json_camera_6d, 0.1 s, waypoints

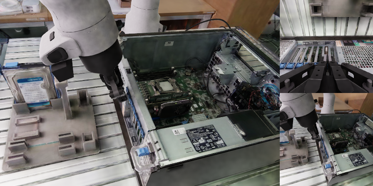R -44 3 462, 22 61 76, -28 -71 65, 1. Camera 485, 12 -70 -71
{"arm": {"position": [-0.044, 0.003, 0.462], "rotation": [-0.935, 0.353, -0.019, -0.280, -0.707, 0.649], "gripper": 0.001}}

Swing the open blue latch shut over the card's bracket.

{"arm": {"position": [-0.048, 0.008, 0.458], "rotation": [-0.935, 0.354, -0.028, -0.287, -0.706, 0.648], "gripper": 0.000}}
